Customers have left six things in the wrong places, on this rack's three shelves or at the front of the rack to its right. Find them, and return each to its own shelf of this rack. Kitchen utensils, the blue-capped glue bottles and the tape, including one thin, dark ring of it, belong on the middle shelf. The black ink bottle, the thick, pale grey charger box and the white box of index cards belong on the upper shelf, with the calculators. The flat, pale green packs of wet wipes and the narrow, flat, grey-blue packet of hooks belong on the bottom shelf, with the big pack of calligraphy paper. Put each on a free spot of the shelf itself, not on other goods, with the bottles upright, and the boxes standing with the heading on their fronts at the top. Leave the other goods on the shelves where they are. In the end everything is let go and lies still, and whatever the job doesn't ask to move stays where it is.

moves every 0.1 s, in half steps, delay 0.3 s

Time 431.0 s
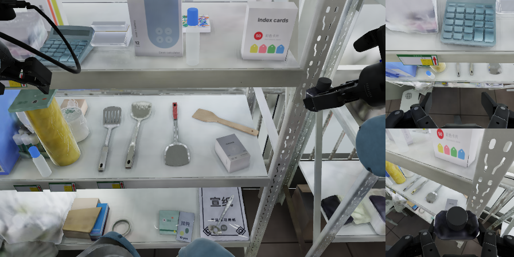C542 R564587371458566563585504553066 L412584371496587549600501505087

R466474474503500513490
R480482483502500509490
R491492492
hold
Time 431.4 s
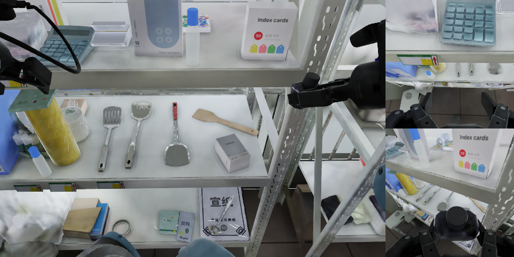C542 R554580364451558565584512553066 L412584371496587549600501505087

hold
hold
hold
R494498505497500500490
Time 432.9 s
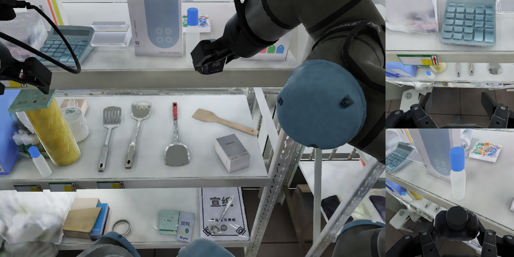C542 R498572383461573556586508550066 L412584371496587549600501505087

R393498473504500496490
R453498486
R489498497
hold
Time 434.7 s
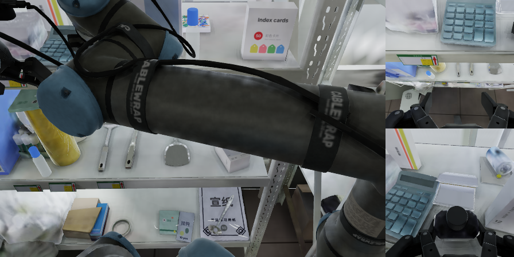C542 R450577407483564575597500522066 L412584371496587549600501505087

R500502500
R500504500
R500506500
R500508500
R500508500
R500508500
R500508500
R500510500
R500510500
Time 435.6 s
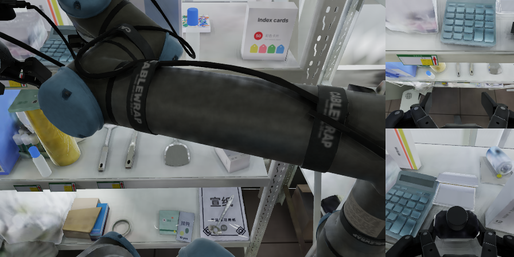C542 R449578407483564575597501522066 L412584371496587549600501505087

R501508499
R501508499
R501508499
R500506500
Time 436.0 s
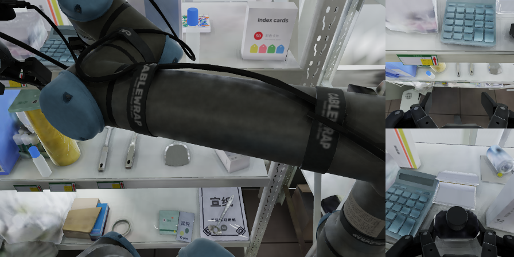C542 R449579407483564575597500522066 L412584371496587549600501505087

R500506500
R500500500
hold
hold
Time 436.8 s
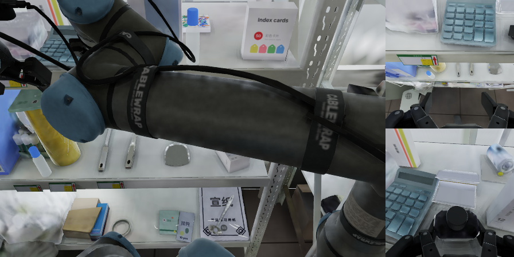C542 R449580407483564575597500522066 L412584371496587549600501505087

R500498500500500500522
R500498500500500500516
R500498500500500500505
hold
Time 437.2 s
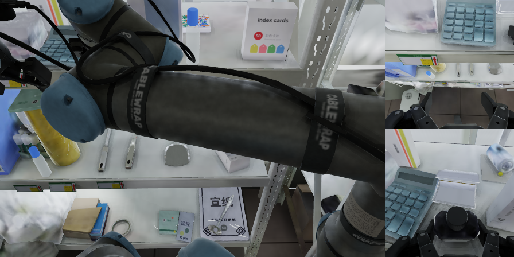C542 R449580407483564575597500522082 L412584371496587549600501505087

R503486489
R506472476
R508448458
R509436450
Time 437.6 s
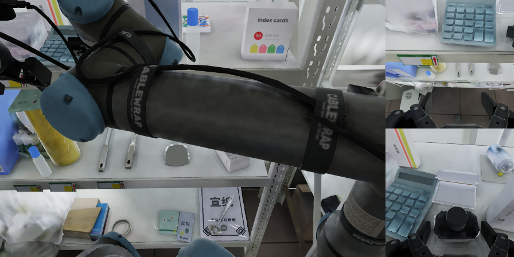C542 R450580407483564575597500522087 L412584371496587549600501505087

R526420442501498501487
R540414440500498503487
R567416449500496503488
R582424459497496503500
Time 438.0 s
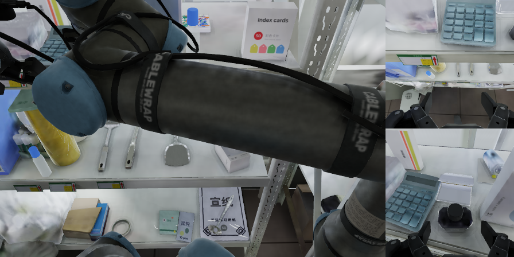C542 R452570399483564575597500522087 L412584371496587549600501505087

R587438468499494501500
R580446472497494503500
R546468483
R520486493
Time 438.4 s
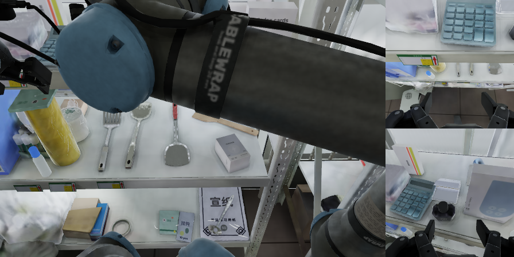C542 R465555391480565573597502525074 L412584371496587549600501505087

hold
hold
R542496502
R634488506502500496500
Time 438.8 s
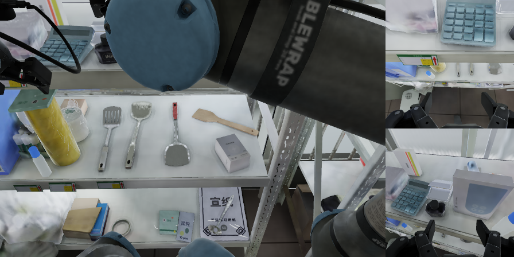C542 R471551389478565573596503527074 L412584371496587549600501505087

R717484503503500495500
R704488495
R611496492
R530500497
hold
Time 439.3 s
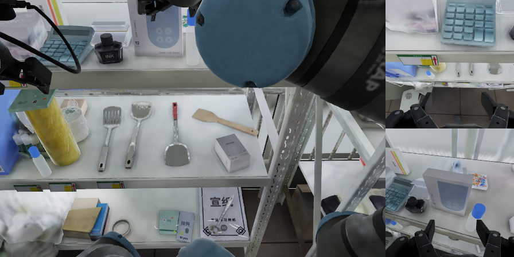C542 R500549390480565574596500527074 L412584371496587549600501505087

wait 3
R495510507
R487536530
R478572557
R480596577
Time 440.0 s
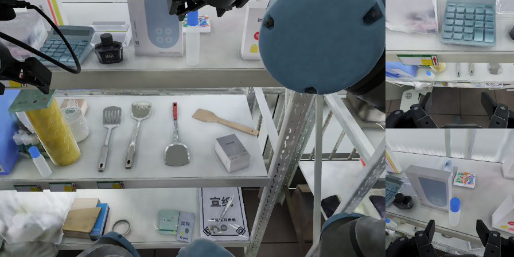C542 R503550389479565574596500527074 L412584371496587549600501505087

R487594573
R497570554
R499534525
R500510506
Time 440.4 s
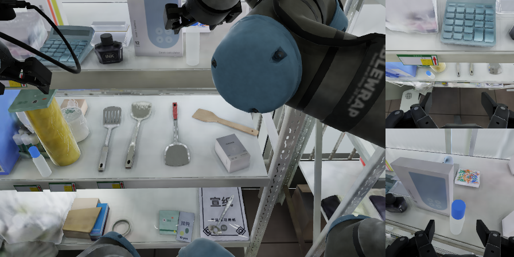C542 R500564401479564574596500527074 L412584371496587549600501505087

hold
hold
hold
R500500500500498500460
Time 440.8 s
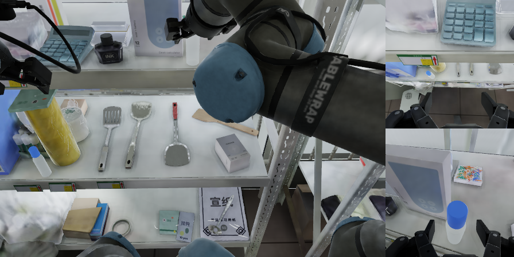C542 R500568404480565574596500527074 L412584371496587549600501505087

R500500500500498500460
R500500500500500500460
R500500500500500500460
R500500500500500500460
R500500500500498500467
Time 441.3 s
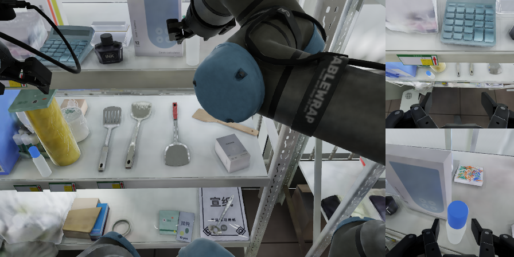C542 R500568404479565573596500527044 L412584371496587549600501505087

R501500501500500500468
R501500501500500500468
R500500500500500500468
hold
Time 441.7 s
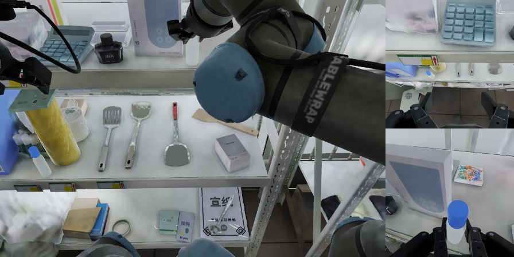C542 R500568404479565573596500528031 L412584371496587549600501505087

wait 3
R494482490503496500490
R488464481503492500490
R474446456504482502490
R465442440501474501490
R456442427501468504490
R456442427500468503490
R472464453501480501490
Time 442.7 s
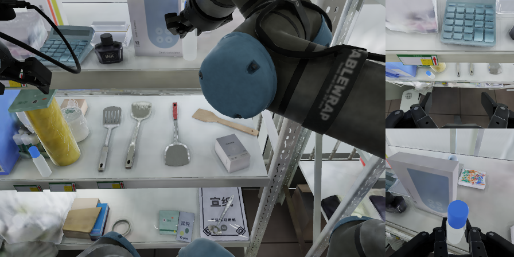C542 R496561398472563572593500536031 L412584371496587549600501505087

R489482478500492500490
hold
hold
hold
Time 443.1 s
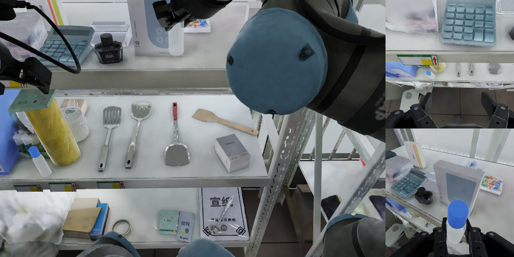C542 R491554389462563568587501549031 L412584371496587549600501505087

hold
R487510498500496500490
R451540490497482497490
R402586477495464494490
R361628458492446491490
R341656441492434491490
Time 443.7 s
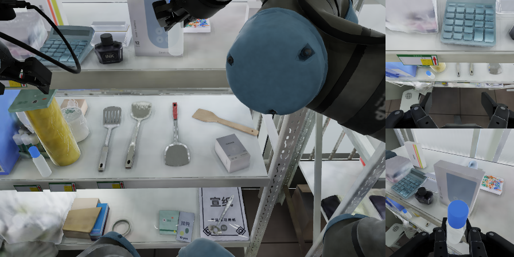C542 R489555388460563566586501551031 L412584371496587549600501505087

R339672421493424493490
R350676406496418496490
R373668393499418501490
R400650391501422504490
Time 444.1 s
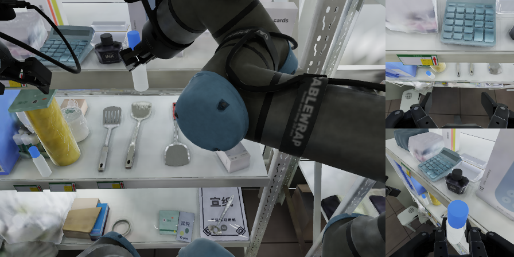C542 R462580379442568544561501579031 L412584371496587549600501505087

R430626397502434509490
R454594415502448509490
R475558445501468507490
R490526474501484501490
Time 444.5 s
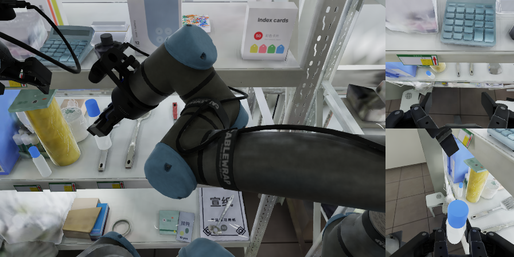C542 R442608360426567512517501599031 L412584371496587549600501505087

R499510493
R500504497
hold
hold
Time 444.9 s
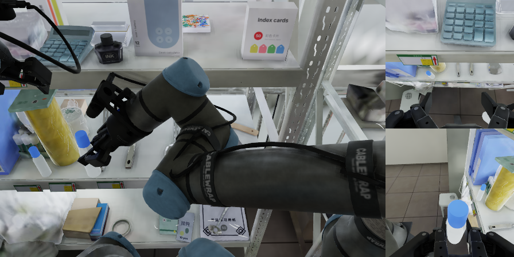C542 R439615353424565501502501600031 L412584371496587549600501505087

R494510511500504500490
R479538546500512500490
R459580593499524499490
R450622636499534499490
R451654659501542499490
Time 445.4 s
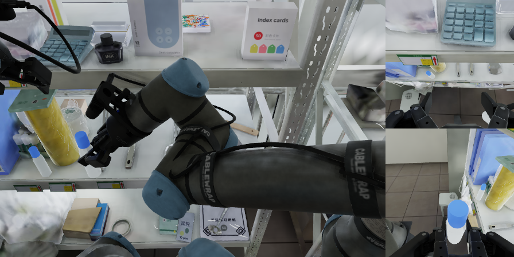C542 R438617355424564503504500600031 L412584371496587549600501505087

R466678667501546499490
R485684661500544500490
R506676642500540500490
R515646610501532501490
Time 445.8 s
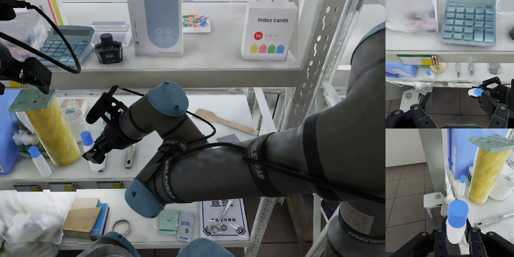C542 R429642381427565521528500596031 L412584371496587549600501505087

R516598569501522501490
R509546532500510500490
R504512507
hold
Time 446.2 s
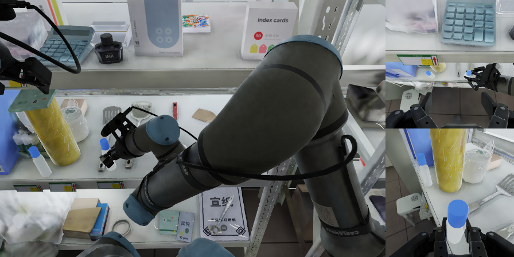C542 R431669402433564537548500588031 L412584371496587549600501505087

hold
hold
R499500501
R499502501
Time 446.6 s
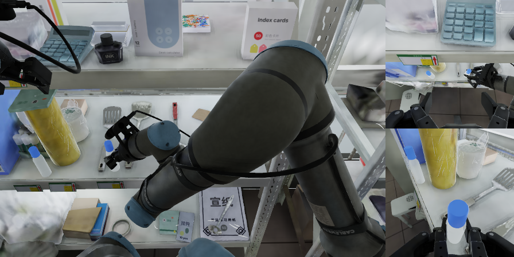C542 R431670403433565537549500587031 L412584371496587549600501505087

R499504501
R500508500
R500510500
R500510500
R500510500
R500510500
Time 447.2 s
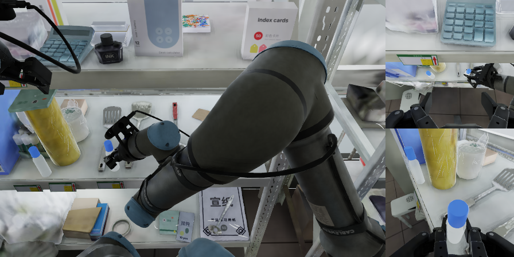C542 R431671403433564537549500587031 L412584371496587549600501505087

R500510500
R500510500
R500510500499502501490
R500510500
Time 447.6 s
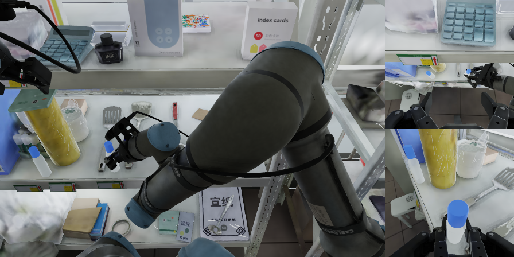C542 R431672403433564537549500587031 L412584371496587549600501505087

R501510499
R501510499
R501510499
R501512499
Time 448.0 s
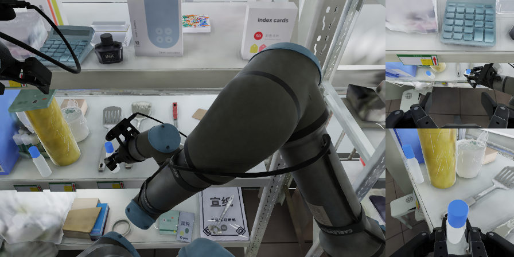C542 R431673404433564538549500587031 L412584371496587549600501505087

R501512499
R500500500
R500500500500500500490
R500498500
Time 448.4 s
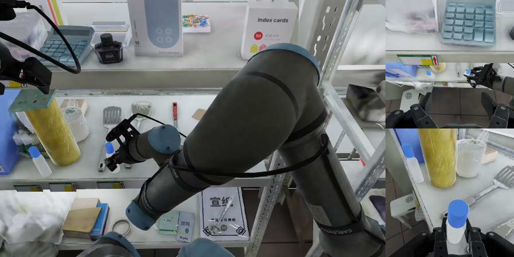C542 R431673404433563538549500587031 L412584371496587549600501505087

hold
R501504499
R501504499
R501502499500500500524
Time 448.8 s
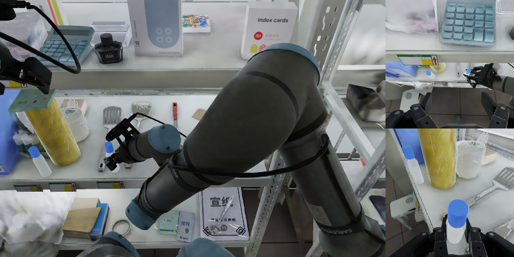C542 R431672404432563538549500587031 L412584371496587549600501505087

R501502499500500500524
R500500500500500500524
R500502500499500499517
R500500500499500499506
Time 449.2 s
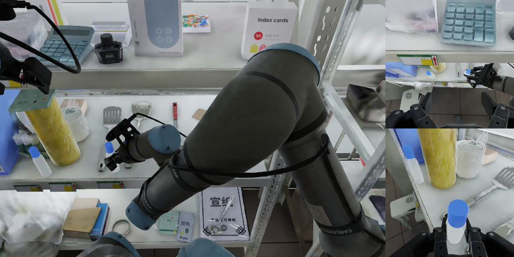C542 R431673404432563538549500587038 L412584371496587549600501505087

hold
R507484496
R516474491
R531458483
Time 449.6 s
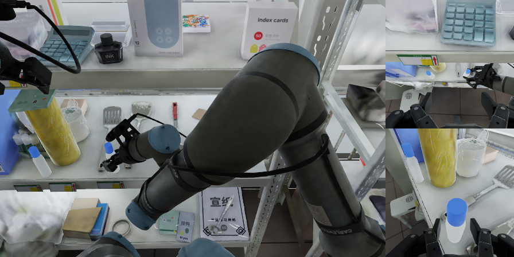C542 R431673404433564538549500587055 L412584371496587549600501505087

R538450480
R547434474
R553426472
R546430470502496509484
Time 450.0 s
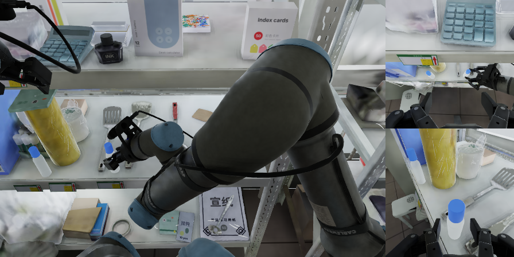C542 R435667401433564538549500587055 L412584371496587549600501505087

R536440468505492517484
R519464473507490523485
R508476476507490523500
R502492487505494514500
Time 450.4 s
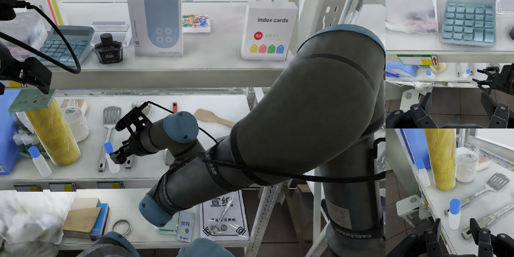C542 R443654396429560537547502588041 L412584371496587549600501505087

R503500495502498506500
R503504500
hold
hold
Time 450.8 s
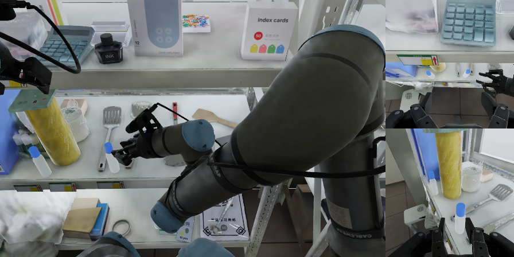C542 R444651393422551536543503590039 L412584371496587549600501505087

hold
hold
R493516493500496500500
R482554473500490500500
R465604443500478500500
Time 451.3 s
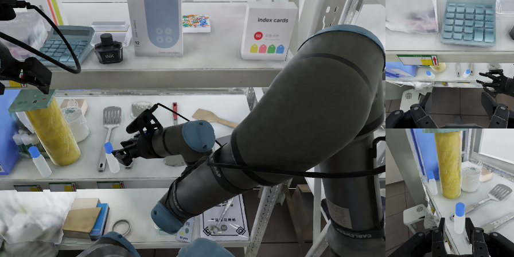C542 R444651393422551536543503590039 L412584371496587549600501505087

R458650411500470503500
R464678385500462503500
R482690366501460504500
R503680358501460501500
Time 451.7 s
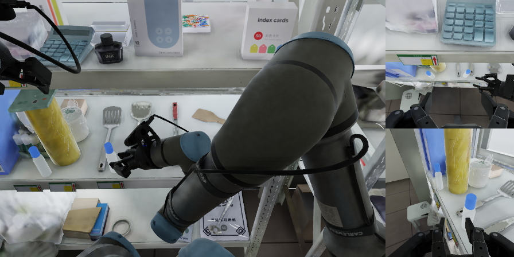C542 R439666385418550527533503594039 L412584371496587549600501505087

R521658364501464504500
R528622387500472503500
R524578425500482503500
R512532465500492500500
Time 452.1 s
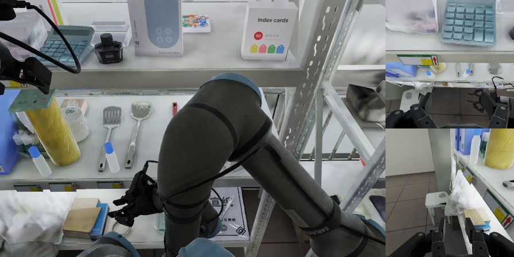C542 R438698360413548507510503599039 L412584371496587549600501505087

R503508492
hold
hold
hold
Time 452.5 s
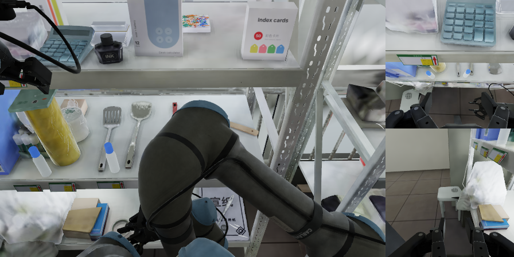C542 R441708351412548500502503600039 L412584371496587549600501505087

R494504505
R483524517501502499500
R467554535500504494500
R453588553499506490500
R439614567499508487500
R433636578499510484500
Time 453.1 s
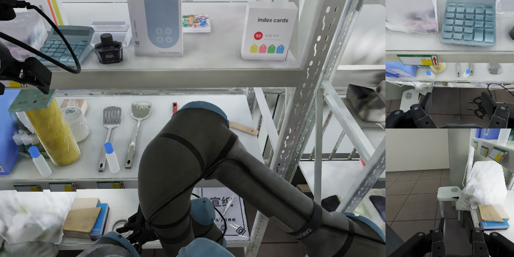C542 R438712353413549501503503600039 L412584371496587549600501505087

R430652587498512483500
R432662592498512483500
R436668594498512480500
R445670595498512480500
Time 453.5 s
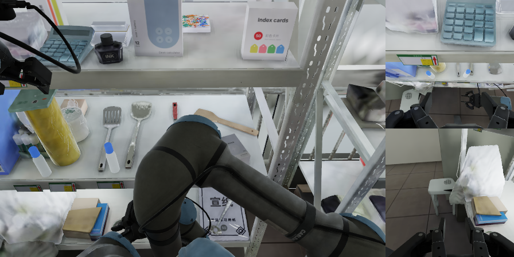C542 R426735366418556505508503600039 L412584371496587549600501505087

R454666589500512479500
R463658584500512482500
R473646575500510482500
R482632567498510483500
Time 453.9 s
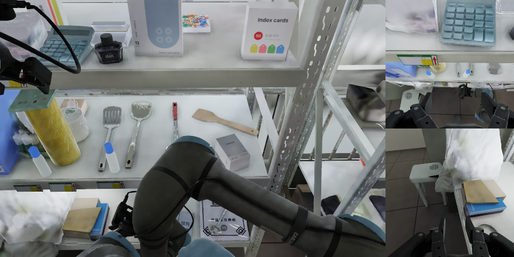C542 R415764383425566510516503599039 L412584371496587549600501505087

R491614556498508483500
R495592545499508487500
R501568534499506490500
R502544520500504494500
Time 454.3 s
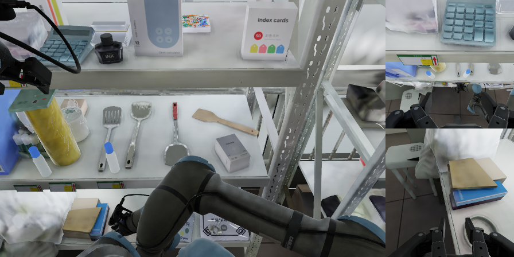C542 R411788395434574514522501598039 L412584371496587549600501505087

R504520510
R503508503
hold
hold
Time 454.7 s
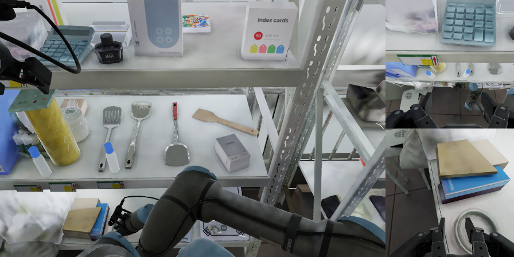C542 R410797400438576516525500597039 L412584371496587549600501505087

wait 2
R504514502
R507536505
R510544505
R507530502
R503510500
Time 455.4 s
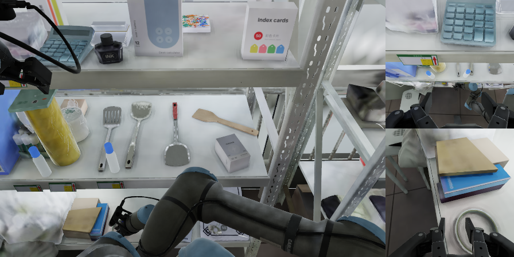C542 R411800400438577516525500597039 L412584371496587549600501505087

hold
hold
hold
R500502500
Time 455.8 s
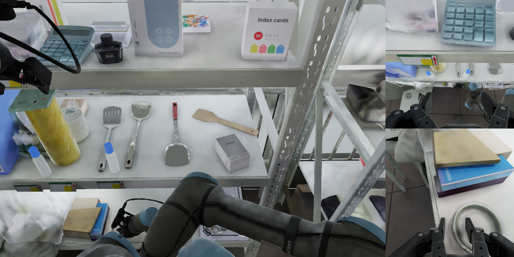C542 R412804400438577516525500597039 L412584371496587549600501505087

R500504500
R500506500
R500506500
R500506500
R500506500
R500506500
R500506500
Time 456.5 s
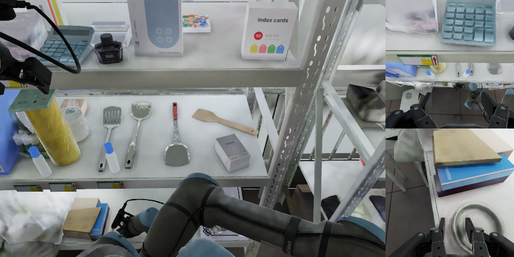C542 R412805400438577516525500597039 L412584371496587549600501505087

R500506500
R500506500
R501506499
R500500500
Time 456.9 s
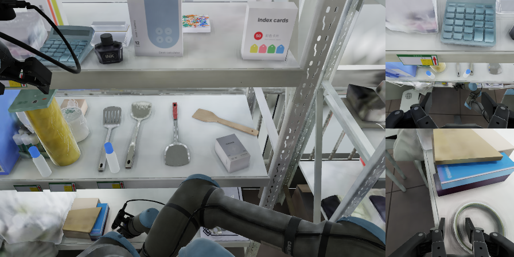C542 R412806400438577516525500597039 L412584371496587549600501505087

hold
R500498500
R499496501
R500494500
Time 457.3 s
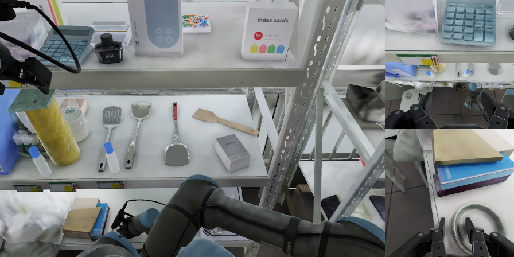C542 R412806400438577516525500597039 L412584371496587549600501505087

R499494501
R499494501
R497492503
R499490501
R499490501501500501460
R499494501501500501460
